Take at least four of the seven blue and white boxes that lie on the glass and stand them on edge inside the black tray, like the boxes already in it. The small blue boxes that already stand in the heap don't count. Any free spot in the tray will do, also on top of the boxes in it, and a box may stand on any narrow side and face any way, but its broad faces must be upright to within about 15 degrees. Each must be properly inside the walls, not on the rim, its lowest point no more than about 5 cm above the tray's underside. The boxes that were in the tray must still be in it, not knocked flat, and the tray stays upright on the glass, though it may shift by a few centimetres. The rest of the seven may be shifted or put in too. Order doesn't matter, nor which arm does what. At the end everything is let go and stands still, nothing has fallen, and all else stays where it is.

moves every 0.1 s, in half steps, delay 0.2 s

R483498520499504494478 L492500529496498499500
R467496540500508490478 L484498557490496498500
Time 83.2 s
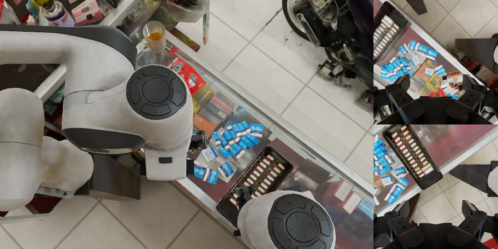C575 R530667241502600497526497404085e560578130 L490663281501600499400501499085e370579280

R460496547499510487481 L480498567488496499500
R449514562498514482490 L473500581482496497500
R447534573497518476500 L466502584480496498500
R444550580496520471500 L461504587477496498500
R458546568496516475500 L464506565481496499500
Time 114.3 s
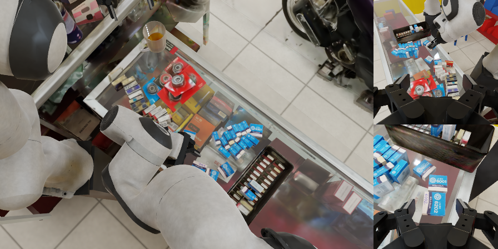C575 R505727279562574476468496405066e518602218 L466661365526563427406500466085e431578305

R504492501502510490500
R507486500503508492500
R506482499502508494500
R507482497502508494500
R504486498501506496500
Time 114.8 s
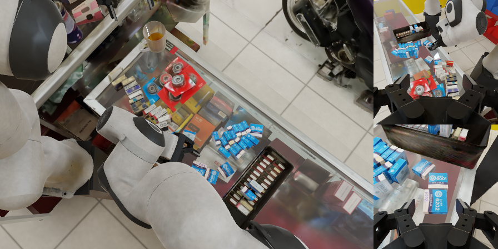C575 R504729280565572475465499406066e516606220 L466661365526563427406500466085e431578305

R502492497
R501496496
R499500494
R498500496
hold
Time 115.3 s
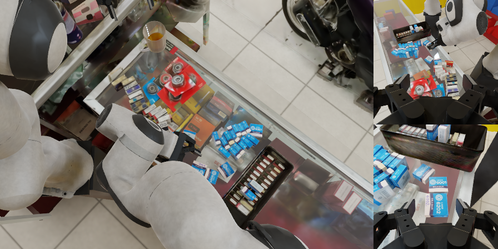C575 R505727280566570474463500407066e515607220 L466661365526563427406500466085e431578305

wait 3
R500518497
R500536497
R502548497
R501554498
R499548504
R497538508
R496526512504498505500
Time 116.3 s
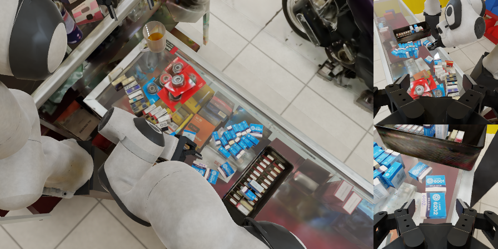C575 R506732278567569472462499407066e515608221 L466661365526563427406500466085e431578305

R494516513504498505500
R494512513504498505460
R494512513504498505460
R494512513504498505460
R494512513504498505460
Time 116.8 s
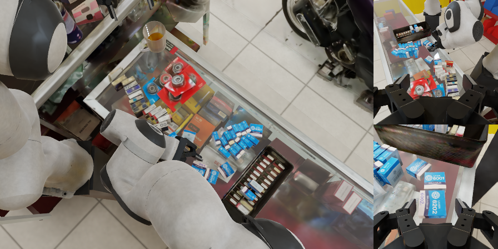C575 R506734278567569472462499407054e514610222 L466661365526563427406500466085e431578305

R496510509502498504460
R497510508503498502460
R498510506503498502460
R498510506503498502460
R498510506
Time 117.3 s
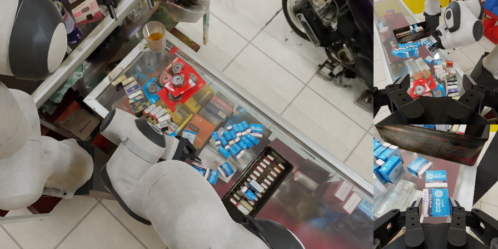C575 R506734278566570473463499407041e515609222 L466661365526563427406500466085e431578305

R498510506
R499510504
R499510504
R499490504500494510490
R500468503499490516490
R506448502495482531490
R518430495491476540490
R532416486487474547490
R540412474485472550490
R548416465483470552490
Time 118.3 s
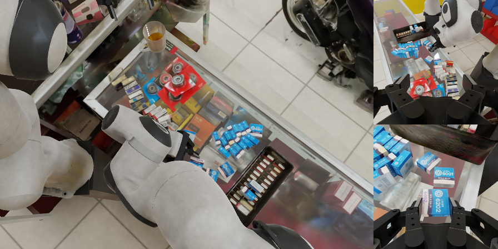C575 R505729283557579478473494404041e520603219 L466661365526563427406500466085e431578305

R553422459485470550490
R559432453485468550490
R560438452487468550490
R563444451487468550490
R563446451487468550490
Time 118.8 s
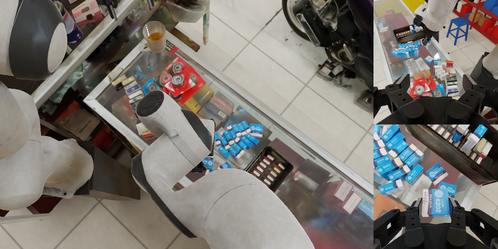C575 R514718283533592479493480402041e534588210 L466661365526563427406500466085e431578305

R562450453487468550490
R561454455490466549490
R561458455490466549490
R559462453490466549490
R558464455490468549490
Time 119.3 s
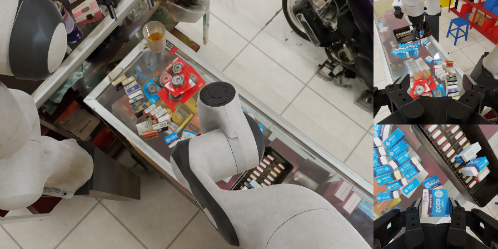C575 R526711280507597475518474405041e545581202 L466661365526563427406500466085e431578305

R558466455490468549490
R559468453488466548490
R560468452486466549490
R559470453486466549490
R557470460486466551490
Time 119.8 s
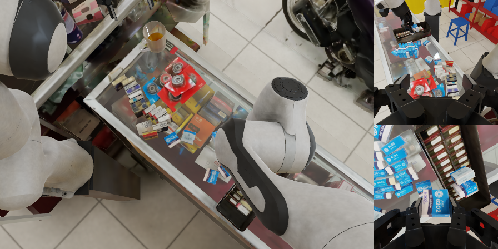C575 R538707277483594470541479411041e552579198 L466661365526563427406500466085e431578305

R551474465487468550490
R543484474487472547490
R532492478487474540490
R516496484489482529490
R508500486491482528490
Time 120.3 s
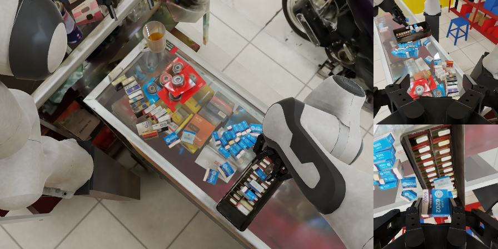C575 R551703273466585461560488421041e557580200 L466661365526563427406500466085e431578305

R503498485489482529490
R506496485489482529490
R509496487489484529490
R506496487490486525490
R502498490492488526490
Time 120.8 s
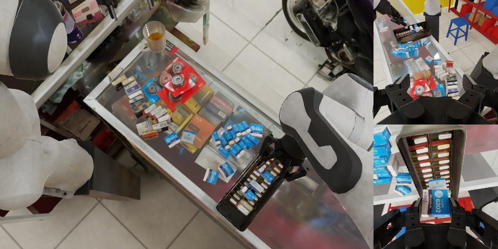C575 R554705272459579455568493427041e561583205 L466661365526563427406500466085e431578305

R498502489492486526490
R496500488493488524490
R495496489493490520490
R492492490494494515490
R492486490495494511490
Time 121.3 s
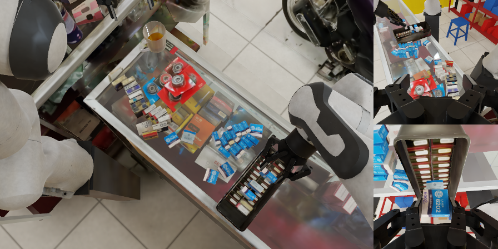C575 R555707271455574451572498431041e564586209 L466661365526563427406500466085e431578305

R491484489495496511490
R491482489496496509490
R494486491497496508490
R495492494498498506490
R495496497
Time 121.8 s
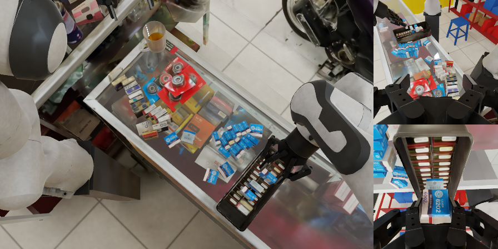C575 R555706271453572448573499432041e565587210 L466661365526563427406500466085e431578305

R497500498
hold
hold
hold
hold
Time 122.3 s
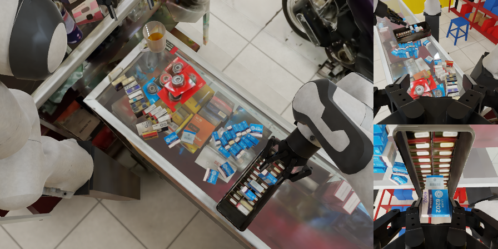C575 R554706270452570448574501432041e565588211 L466661365526563427406500466085e431578305

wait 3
R503528507
R504556512
R504574515
R506582516
R506572516
R504556515
R504536515
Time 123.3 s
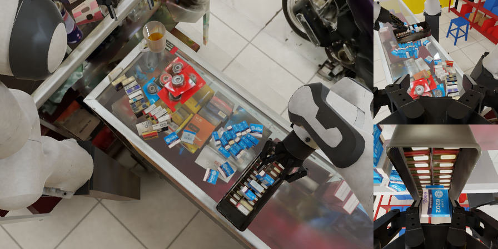C575 R554716270451569447573500432041e567592215 L466661365526563427406500466085e431578305

R505520513505500496490
R504512512505500496517
R504508512505500496517
R503508509505500496517
R503508509505500496512
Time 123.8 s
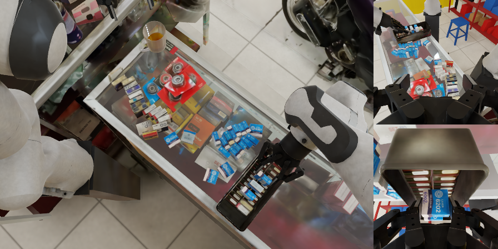C575 R555719271451569447573500432046e567595218 L466661365526563427406500466085e431578305

R503508509503500495500
R503508507
R500506503
R500504500
hold
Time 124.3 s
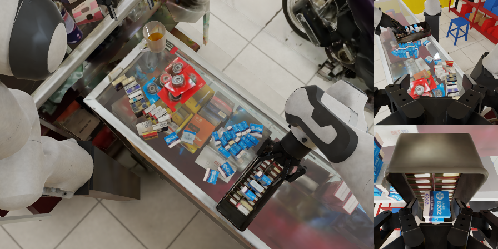C575 R555720272451570448573500432058e567595218 L466661365526563427406500466085e431578305

hold
R502502497
R504502498
R504482488
R504464481
R506432485509500491500
R508400486517500483500
R498396486517504475500
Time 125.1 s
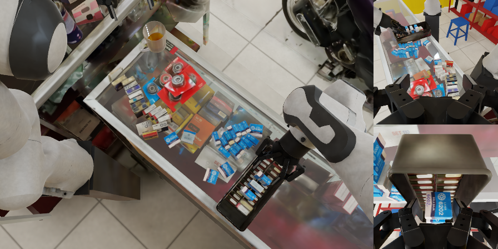C575 R555719273452571449573501432058e566592216 L466661365526563427406500466085e431578305

R484406484515510469500
R466438479512518462506
R453468477511524456506
R448490476512528452500
R447500475511530449500
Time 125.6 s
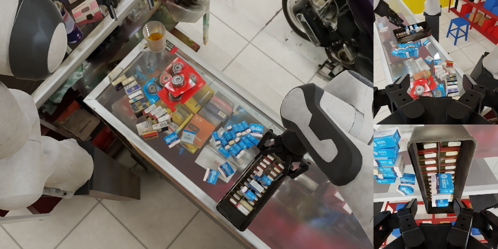C575 R551705275462583459568495427064e560583205 L466661365526563427406500466085e431578305

R448504476511530449500
R452506478513530450500
R453506480513532450500
R457508482512532452500
R458510483512532452500
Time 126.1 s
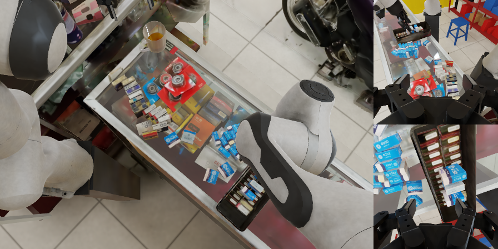C575 R540708275484594470550481415064e552578197 L466661365526563427406500466085e431578305

R459514486514532451500
R459516489514532451500
R459518489514534451500
R460522491513534453500
R460528494513534453500
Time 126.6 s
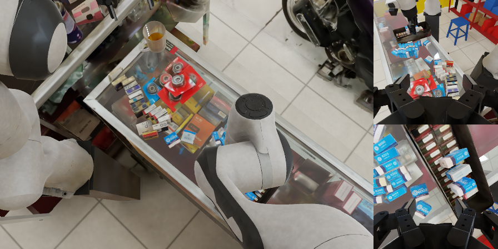C575 R531711274509597478526476406064e546578196 L466661365526563427406500466085e431578305

R461534500513534453500
R461536504512534452500
R464536506510534451500
R467536509508534450500
R473534511507532451500
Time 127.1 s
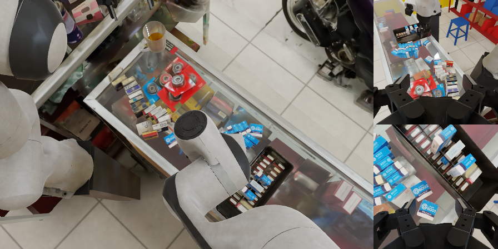C575 R522717272533593483501481402064e539581200 L466661365526563427406500466085e431578305

R481532513506530456500
R490528515506526460500
R500516514505518472500
R505512513504518473500
R508508510505518472500
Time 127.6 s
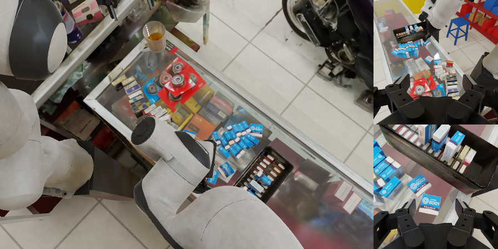C575 R515723272550584481482488402064e530588209 L466661365526563427406500466085e431578305

R506506509505518469500
R501508508503516471500
R501510508505518469500
R504510508506518467500
R509506509504514473500
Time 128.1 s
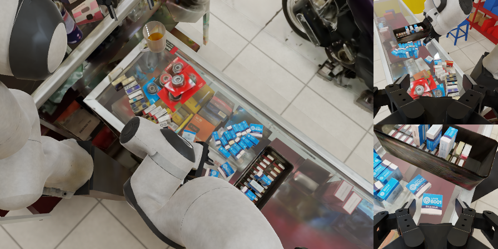C575 R515726273559577478471494404064e525594214 L466661365526563427406500466085e431578305

R509500509503510482500
R510494510501506488500
R511488508500506490500
R511486508500504490500
R511486505501504491500
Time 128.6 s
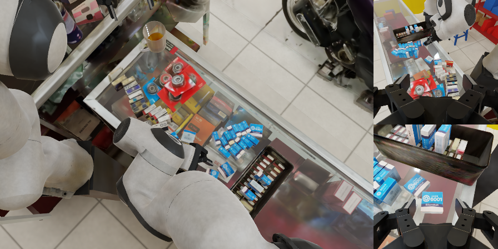C575 R514729273564573476466498406064e522598216 L466661365526563427406500466085e431578305

R507490505500502493500
R503496502
hold
hold
hold
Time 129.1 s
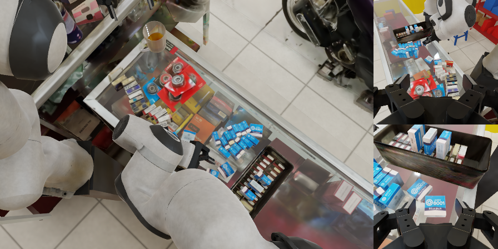C575 R516727274566570475465500406064e521599217 L466661365526563427406500466085e431578305

hold
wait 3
R499516502
R496534502
R499546502
R499552502
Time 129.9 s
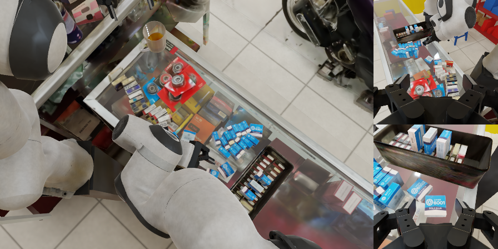C575 R516728274567570475465500406064e521600218 L466661365526563427406500466085e431578305

R499544504
R497536508
R494522508504500505500
R493514510504500505500
R491510509504500505460
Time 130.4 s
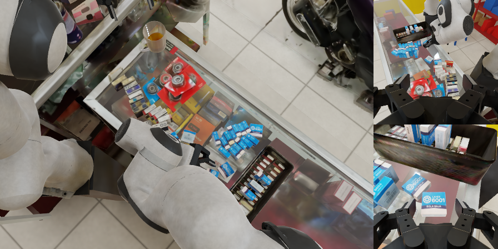C575 R517734273568568473464499407064e519604220 L466661365526563427406500466085e431578305

R493510507504500505460
R494510505504500505460
R494512505503500507460
R495510504504500505460
R496510502502500504462
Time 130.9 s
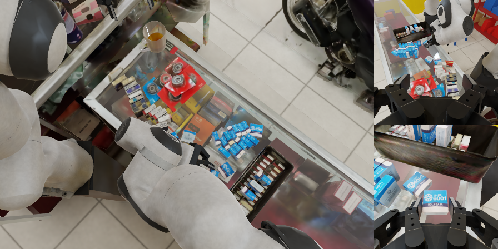C575 R516734274567569474464500407038e519604220 L466661365526563427406500466085e431578305

R497510500502500504462
R497510500502500504462
R497510500
R497510500
R497510500
R497510500
R501488498499496512490
R506468495499492519490
R511450495494484533490
R517432490489476544490
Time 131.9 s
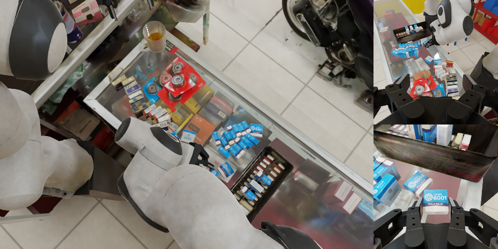C575 R516734275566571475465500406038e521602219 L466661365526563427406500466085e431578305

R526416484486474549490
R528410478483472552490
R531410473483472552490
R535416468483472552490
R538424466485470553490
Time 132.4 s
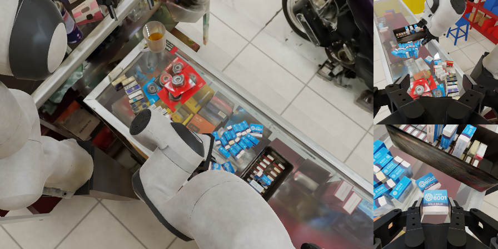C575 R519724279549585480482488403038e530591212 L466661365526563427406500466085e431578305

R543430466485470553490
R547436467486470551490
R549440468486468551490
R549446471489468551490
R549450471489468551490
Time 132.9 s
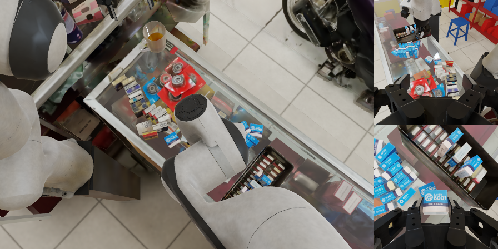C575 R527713278524595478504477403038e542581202 L466661365526563427406500466085e431578305

R551456472489468551490
R552460475489468551490
R553464476488468552490
R554466474486468551490
R554468474486468551490
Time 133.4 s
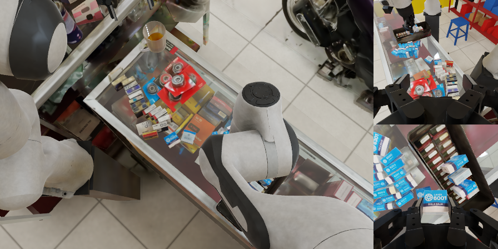C575 R538707279499597475528476407038e549578197 L466661365526563427406500466085e431578305

R553468481485468553490
R551474487485468553490
R549482493484468555490
R544494496485468553490
R536502501486472549490
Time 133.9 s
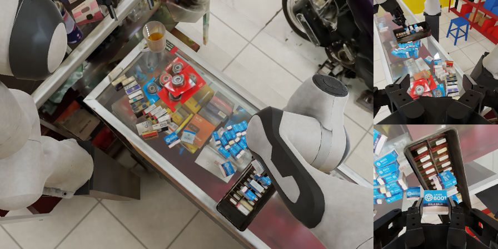C575 R551703276477591466550481416038e555579198 L466661365526563427406500466085e431578305

R526504501488476545490
R509500501492482533490
R502498501492484533490
R497496500492484533490
R498494499492484533490
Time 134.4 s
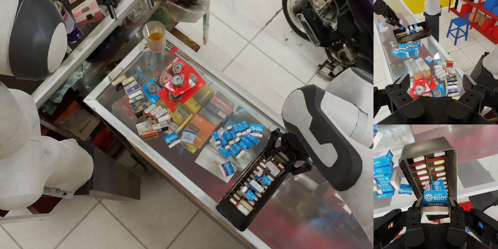C575 R559706276464583458563488423038e561584206 L466661365526563427406500466085e431578305

R501496498492484533490
R498494499493488527490
R494496501493488527490
R490496500494488530490
R488494499495488528490
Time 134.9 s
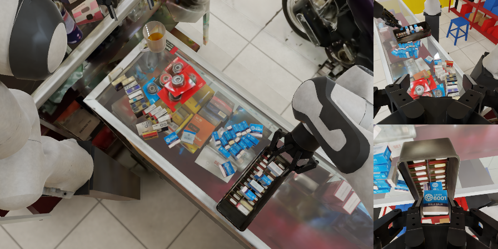C575 R561708276459577452570493429038e565589212 L466661365526563427406500466085e431578305

R488490499496492524490
R488486499496494519490
R486480500497496515490
R484478499497496515490
R485476497498498513490
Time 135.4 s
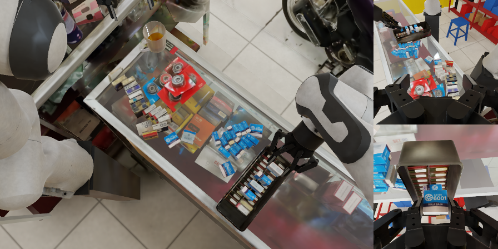C575 R562710276456574449573496432038e566592215 L466661365526563427406500466085e431578305

R483478496498498513490
R487482498499498512490
R492488497500498507490
R497494498
hold
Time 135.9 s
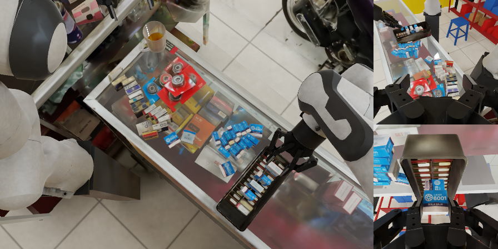C575 R560707276453571448574500432038e567592215 L466661365526563427406500466085e431578305

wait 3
R502526504
R503552509
R505568511
R506578516
R506570516
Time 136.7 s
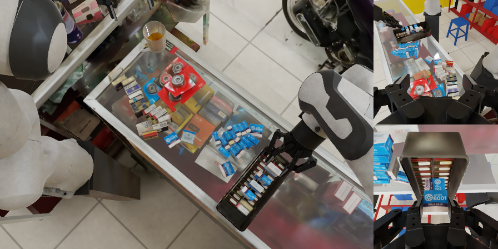C575 R559710276452569447574500433038e568594217 L466661365526563427406500466085e431578305

R506556516
R507536515
R507522515505500496490
R507514515505500496520
R505510513505500496520
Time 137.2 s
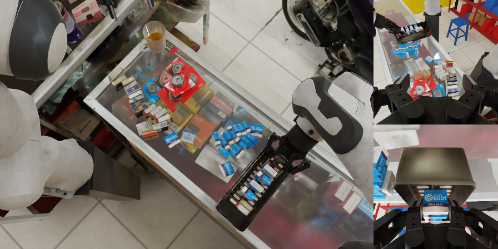C575 R560719276451568446574500433038e569598221 L466661365526563427406500466085e431578305

R506510512505500496520
R505512511505500496514
R504512508505500496505
R504512508
R502508504
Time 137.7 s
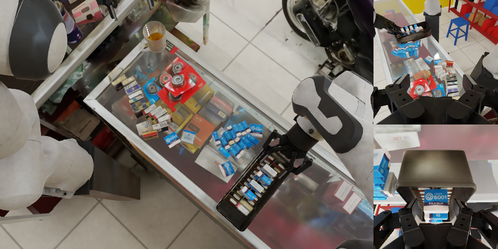C575 R560720277451570447574500433058e569599221 L466661365526563427406500466085e431578305

R502506501
hold
hold
hold
hold
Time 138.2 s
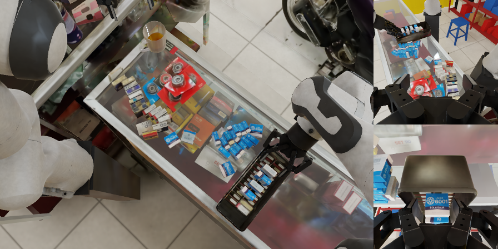C575 R560720278452571448574501433057e569597220 L466661365526563427406500466085e431578305

R501480488
R499462480
R503430482509500491500
R506400485517500483500
R510378490514500483500
R511370491510500485500
R514382490502502490500
R516398487497502493500
R516424484493502495500
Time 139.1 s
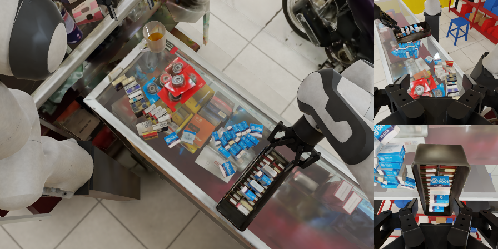C575 R561703281456578455575503434057e566589212 L466661365526563427406500466085e431578305

R516440487493502495500
R514460488491502496500
R512472486491502496500
R510480485491502496500
R508482486491502496500
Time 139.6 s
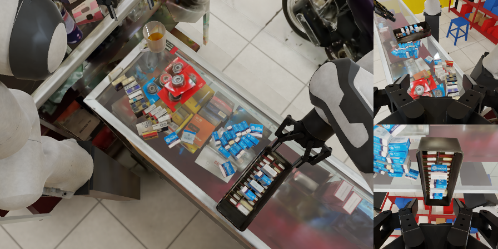C575 R562694281457578456575504434057e565586208 L466661365526563427406500466085e431578305

R508482486491504496500
R508482486492504497500
R507484490495502497500
R505488493
R501492496
